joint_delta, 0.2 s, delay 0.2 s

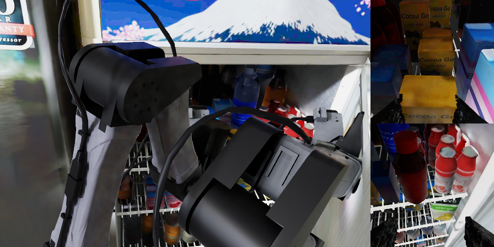R joints -56 45 16 -6 -41 -24, 226 -305 117, 88 -17 -44, -19 -98 -1, 60. L joints -50 110 34 56 -49 -12, 353 -73 76, 97 -1 -24, -2 -100 -4, 40. Camera -259 78 529, 81 -20 -55, -18 -98 8

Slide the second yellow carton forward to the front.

L480510469535473478493
